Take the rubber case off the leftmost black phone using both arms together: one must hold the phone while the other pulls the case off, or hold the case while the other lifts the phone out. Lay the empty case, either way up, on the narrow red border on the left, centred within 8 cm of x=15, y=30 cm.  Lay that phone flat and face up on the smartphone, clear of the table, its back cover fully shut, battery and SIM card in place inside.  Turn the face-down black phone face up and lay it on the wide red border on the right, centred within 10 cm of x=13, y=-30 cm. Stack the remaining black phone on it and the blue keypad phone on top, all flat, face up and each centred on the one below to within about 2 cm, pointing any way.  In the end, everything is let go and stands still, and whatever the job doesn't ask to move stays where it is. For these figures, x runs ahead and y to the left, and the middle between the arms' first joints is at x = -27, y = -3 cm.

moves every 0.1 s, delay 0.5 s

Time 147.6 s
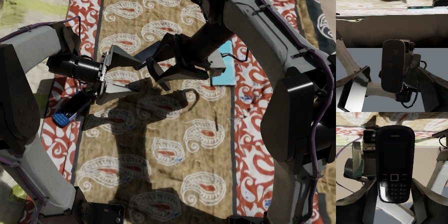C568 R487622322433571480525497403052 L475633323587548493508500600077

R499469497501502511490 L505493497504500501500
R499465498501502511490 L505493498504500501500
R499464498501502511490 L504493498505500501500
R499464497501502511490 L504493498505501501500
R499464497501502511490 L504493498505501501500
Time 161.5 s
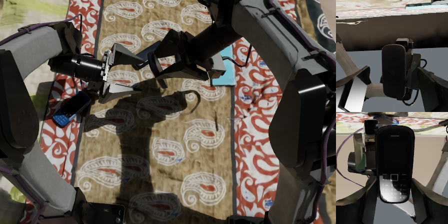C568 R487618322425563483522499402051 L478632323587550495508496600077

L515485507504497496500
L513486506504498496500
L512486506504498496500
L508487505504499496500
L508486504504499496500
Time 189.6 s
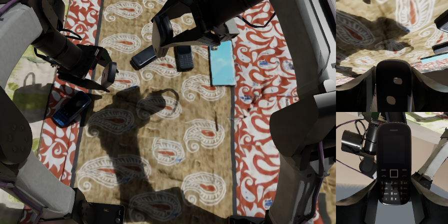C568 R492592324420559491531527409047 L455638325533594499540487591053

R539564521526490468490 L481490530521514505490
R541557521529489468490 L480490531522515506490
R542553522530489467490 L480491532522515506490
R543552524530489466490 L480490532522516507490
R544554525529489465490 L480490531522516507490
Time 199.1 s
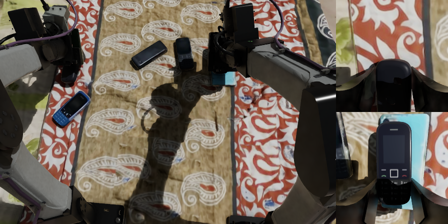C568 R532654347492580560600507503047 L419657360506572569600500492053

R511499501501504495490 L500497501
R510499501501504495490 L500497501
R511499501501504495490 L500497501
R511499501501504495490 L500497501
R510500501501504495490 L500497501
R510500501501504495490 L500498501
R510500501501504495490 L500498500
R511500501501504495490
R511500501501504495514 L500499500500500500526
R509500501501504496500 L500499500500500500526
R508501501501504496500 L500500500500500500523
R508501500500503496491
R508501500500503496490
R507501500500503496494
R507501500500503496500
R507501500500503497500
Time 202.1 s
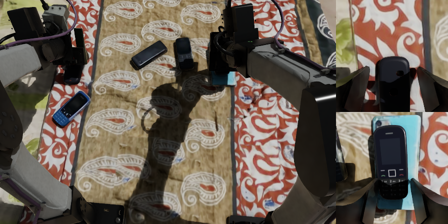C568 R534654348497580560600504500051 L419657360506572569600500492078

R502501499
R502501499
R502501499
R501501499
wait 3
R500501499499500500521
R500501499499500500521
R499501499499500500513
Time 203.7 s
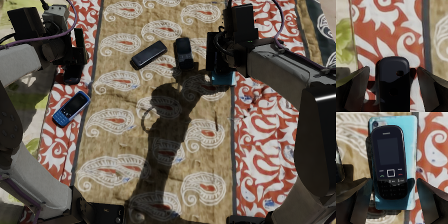C568 R535654348499580561600502499071 L419657360506572569600500492078

R494448502501499508500 L500468500
R492447504503499516500 L503463499498501500500
R491452502503499522500 L507463498498503500500
R490461501502499528500 L517476493495507500500
R489466502502499531500 L525488490493510500500
R486465503503499533505 L535497489492514500500
R482463503505498534505 L540500489492517501500
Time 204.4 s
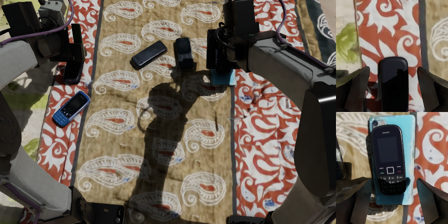C568 R535650348499581558600502499071 L418650361506570571600500492078

R481462504506498535500 L541498490493518502500
R481462504507498535500 L539495492494519502500
R482461504507498535500 L539494492495519502500
R483460505507497535500 L539494492495519502500
R483459505507497535500 L539497490494519502500
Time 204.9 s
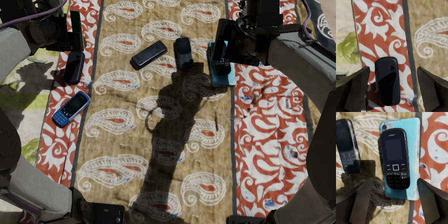C568 R534646348479579557596528496074 L424641361511571569599500484078

R484460505507497535500 L539497490494519503500
R485463503506496534505 L539499490494519503500
R486466502506496534505 L538502489493519503500
R487468502505496534500 L538505488492519502500
R488472501504495534500 L538508488492519502500
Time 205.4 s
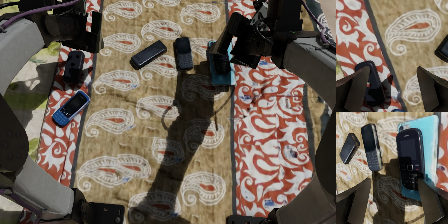C568 R531642349455567559580559494076 L439639359523574563593501464078

R490474500503495533500 L538512488490519503500
R491473499504494532500 L538516487489519503500
R492471499505494531500 L538518487489519503496
R493470499505494531500 L537519485488519503500
R493471498505494530505 L533522487489518503500
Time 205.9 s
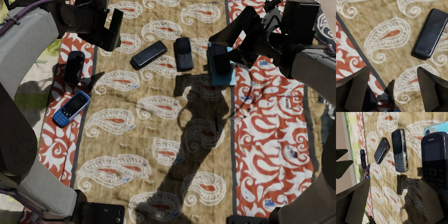C568 R528636350436545563554584495080 L453633359534575557583504445078

R494471496505494528505 L529526488489516503500
R496473495505494520500 L519527488490511503500
R492474494505494513500 L511531491490508503500
R488477493505494507500 L507532494492505502500
R487484493504495505500 L506533497492504502500
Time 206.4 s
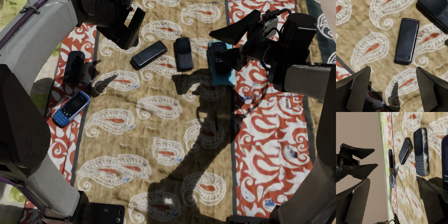C568 R525634352425521563522597494081 L468631358543578546570504428075

R485489493503495504500 L506532497493504501500
R487492493502495503500 L507529498494504501500
R494494498501498502500 L507526498495504501500
R499496501501501501500 L507525499496504501500
R502497504501503501500 L507526499496504501500
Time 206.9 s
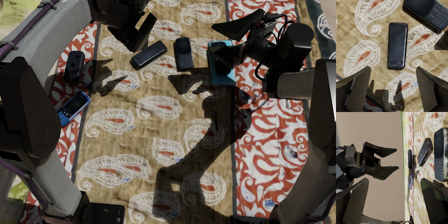C568 R524629353423504564503600496085 L473634357545580539563503422075

R503497506501504501500 L506527499495503501500
R502497504501503501500 L506527497495503501500
R501497502 L505526496494503501500
R500497500 L505525496495503501500
R499497498 L505525495494503501500
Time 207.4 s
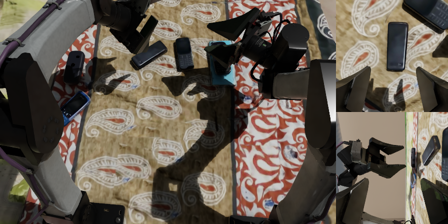C568 R521627353422502563501600498085 L474637358545581538562502422075

R499497498 L505524495494503501500
R498497498 L505525495494503501500
R498497498 L505524495494503501500
R498497498 L505524494494503501500
R498497498 L505524495494503501500
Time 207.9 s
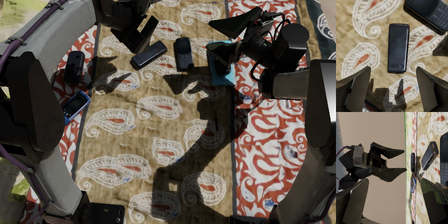C568 R522628354425502566501600498085 L474638359545580539562503422075

R498497497 L505524495494503501500
R498497497 L505524494494503501500
R498498497 L505524494494503501500
R498498497 L505523495494503501500
R498499497 L505523495494503501500
R499499498 L505523495494503501500
R498499498 L505523495494503501500
R498499498 L505523494494503501500
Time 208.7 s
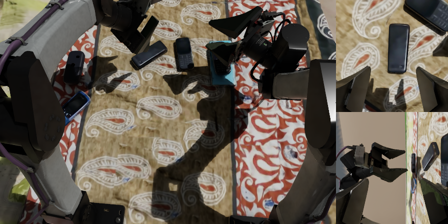C568 R522627354425501566501600499085 L474638359545580539562503422075

R499499498 L504519495495503501500
R499499498 L503510496497502500500
R499499498 L501505497
R498499498 L501504497
R499499498 L501504497
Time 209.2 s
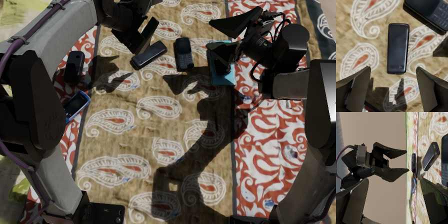C568 R522627354425501566500600499085 L474640358545581537562501421075

R499499498 L501504497
R499499499 L501504497
L501504497
L501504497
L500504497
L500504498
L500504498
L500504498
L500503498
L500502498
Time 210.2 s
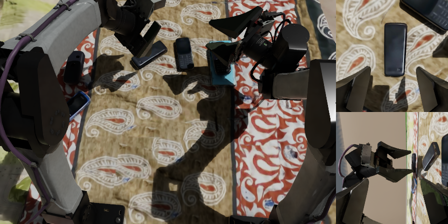C568 R522627354425501566500600499085 L475643358546582534560500420074

L500502498
L500502498
L500501498
L500501498
L499501498
L499501498
L499501498
L499502498
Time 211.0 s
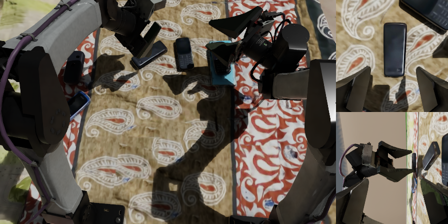C568 R522627354425501566500600498085 L475644358546582534560499420074

L499502498
L501509499
L502516500499501500500
L502523500
L502525501
L502522502501501500500
L503516504
L503512505503501500500
L502509504
L501509503
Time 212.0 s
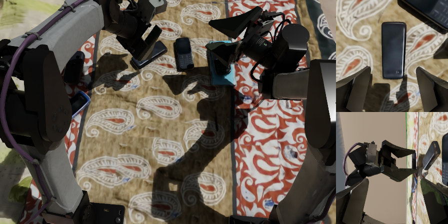C568 R522627354425501566500600499085 L476648357546583532560498420074

L500511502
L500512502
L500512502
L500509502
L500506502
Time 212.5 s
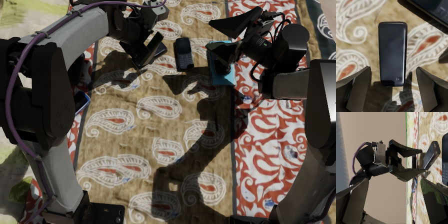C568 R522627354425501566500600498085 L476653358546583532559498419074

L500504501
L500504501
L500503500
hold
hold
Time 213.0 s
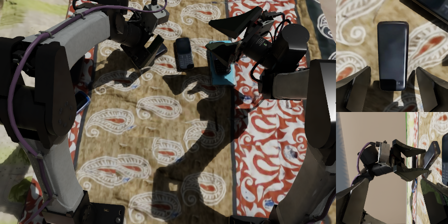C568 R522627354425501566500600498085 L476656358546583532559498419074

hold
hold
hold
hold
hold
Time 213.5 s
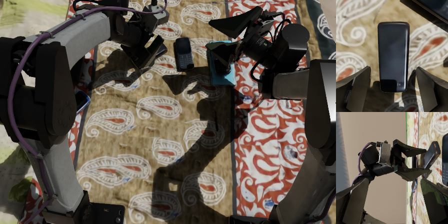C568 R522627354425501566500600499085 L476656358546583532559499419074

hold
hold
hold
L499499500500500500460
L499499500500500500460
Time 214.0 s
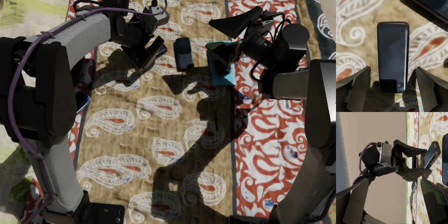C568 R522627354425501566500600499085 L476657358546583532559499419074

L499499500500500500460
L499499500500500500460
L499499500500500500460
L499499500500500500460
L499489500
L499478500
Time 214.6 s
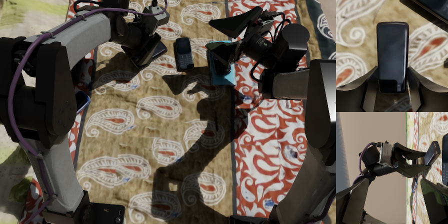C568 R522627354425501566500600499085 L477657358546582532558499419046

L500458500
L500439501499499498490
L503433501499497494490
L505437496497495489490
L508450488492492484490
L509458487489490480490
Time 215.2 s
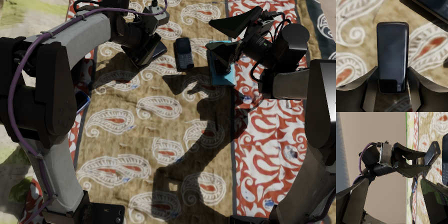C568 R522627354425501566500600499085 L476656357546583531558498419046

L509460490489488477490
L510459492490487476490
L513458493490486475490
L515458492491487474490
L516459493491487474490
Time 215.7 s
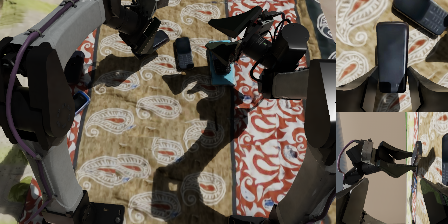C568 R522627354425501566500600499085 L479644357552581528560489421046

L515459495492487474490
L514458497492487473490
L514457498493487473490
L514456499494487473490
L514455500494487473490
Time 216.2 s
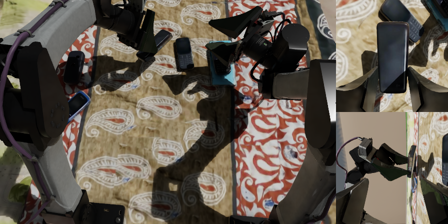C568 R522627354425501566500600499085 L482640353566571524565461435046

L514454501494488473490
L513452502495488473490
L512452502495488473490
L511451502495488473490
L511450503496488473490
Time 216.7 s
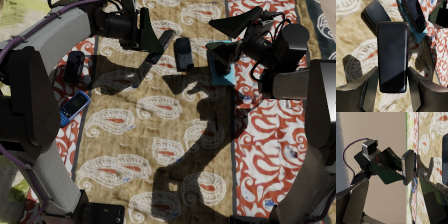C568 R522627354425501566500600499085 L487637350578556526561435455047

L511450504497488474490
L511449503497488474490
L511447503498488474490
L511447502498488474490
L513446502499488474490
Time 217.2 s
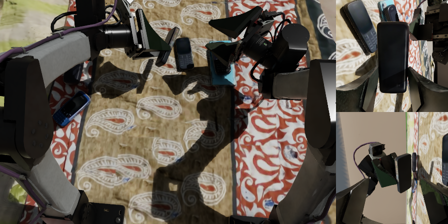C568 R522627354425501566500600499085 L492634347586539533547415477047

L513450503499488475490
L512453504500487476490
L511466506502489481490
L509477507504491486490
L508487509504493491490
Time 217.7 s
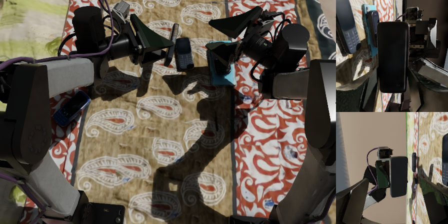C568 R522627354425501566500600499085 L495630345588522542525403498047

L505494508503494493490
L503494508504495495490
L502493507504496496490
L502493506505496497490
L503495506504496497490
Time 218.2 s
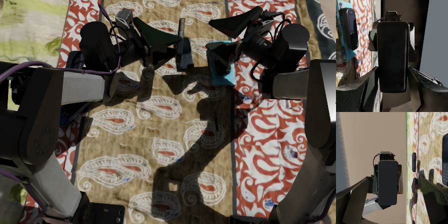C568 R522627354425501566500600499085 L501624343587507549505400504047

L504497506504496497490
L503498506504496497490
L501495506504496497490
L500491506504496497490
L499488506504497497490
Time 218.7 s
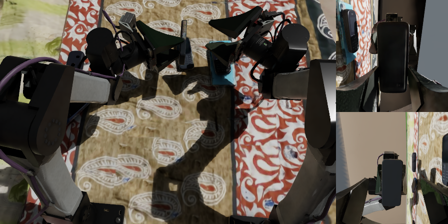C568 R522627354425501566500600499085 L502626344586505551503400505047

L499488506504497497490
L499488505504497497490
L499489505504497497490
L499489505503497497490
L499489505503497498490
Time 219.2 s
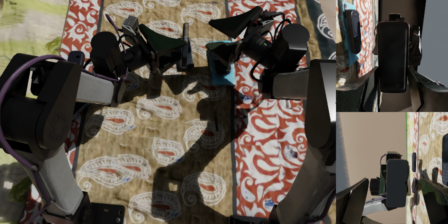C568 R522627354425501566500600499085 L504629344586505551503400505047

L499490505503497498490
L499490505503497498490
L500490505503497498490
L499490505503497498490
L499490505503497497490
L499490505503497497490
L499490505503497498490
L499490505503497498490
L499490505503497498490
R487498501 L499490505503497498490
R477496501 L500490505503497498490
R473496502 L499490505503497498490
R477496504 L499490505503497498490
R485496507499504500500 L499490505503497498490
R490497507499504500500 L499490505503497498490
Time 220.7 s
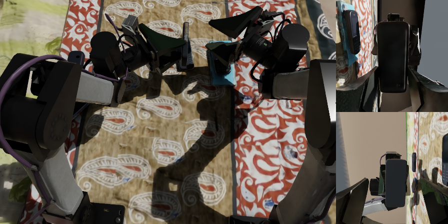C568 R521627354424501565500600499085 L504628344586504551502400504047

R491498507499504500500 L499490505503497498490
R493498506499504500500 L500490505503497498490
R494499506498504500500 L500491504503498498490
R494500505498503500500 L500492502502499498490
R494500505498503500500 L500494502
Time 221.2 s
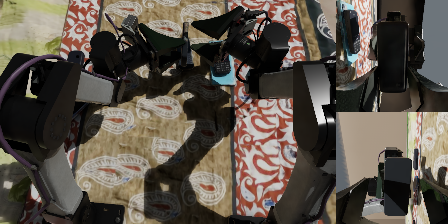C568 R510626353422500562500600499085 L504628344586504551502400504047

R494501505498503500500 L500495501
R497502505498503500500 L500495501
R500502505497503500500 L500495501
R502502505497503500500 L500496501
R503503505497503500500 L500496501
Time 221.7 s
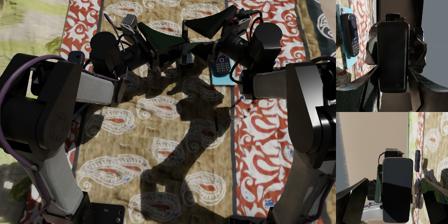C568 R506625354422500563500600500085 L503627345585502553501400503047

R503503504497503500500 L500496501
R503503504497503500500 L500496501
R503503504497502500500 L500496502
R502503504497502500500 L500496501
R502503503497502500500 L500497501
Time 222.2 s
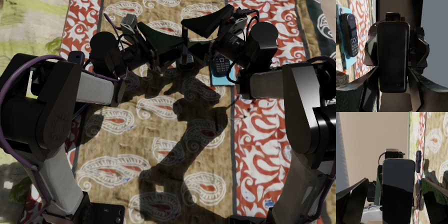C568 R504625354423500563500600501085 L503627345585502553501400503047

R502503503497502500500 L500497501
R502504503497502500500 L500497501
R502504503497502500500 L500498501
R502504503497502500500 L500498501
R502504503497502500500 L500497501
R502504503497502500500 L500498501
R502504503497502500500 L500498501
R502503502497502500500 L500498501
R502502502 L500498501
L500498501
L500498501
